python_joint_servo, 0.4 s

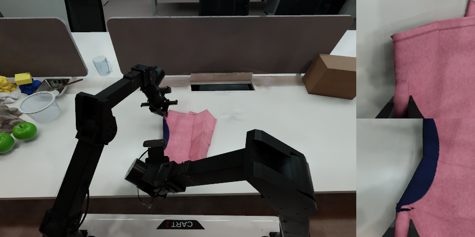R joints 72 116 69 -12 48 51, 253 79 47, 78 11 -61, 12 -99 -2, 12. L joints -22 144 136 -71 15 -10, 471 65 49, 3 -31 -95, -23 -93 30, 12. Camera -50 0 621, 66 1 -75, 1 -100 0
right.servo_j([1.256, 2.027, 1.212, -0.204, 0.839, 0.895])
right.gripper.move(0.012)
left.servo_j([-0.378, 2.505, 2.371, -1.231, 0.265, -0.172])
left.gripper.move(0.012)

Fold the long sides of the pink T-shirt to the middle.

right.servo_j([1.224, 1.686, 0.939, -0.013, 0.824, 0.643])
right.gripper.move(0.000)
left.servo_j([-0.307, 2.369, 2.291, -1.169, 0.535, -0.459])
left.gripper.move(0.000)
